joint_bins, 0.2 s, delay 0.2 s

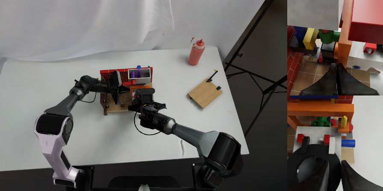R joints 57 101 -70 -39 47 76, 319 -24 160, 59 3 -81, 4 -100 -1, 16. L joints -9 115 -75 -65 54 110, 402 70 135, 16 -75 -64, -98 -20 -2, 0. Camera -7 -10 940, 42 0 -91, -3 -100 -1

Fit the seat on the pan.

133 128 135 108 127 149 0 128 128 128 128 128 128 0
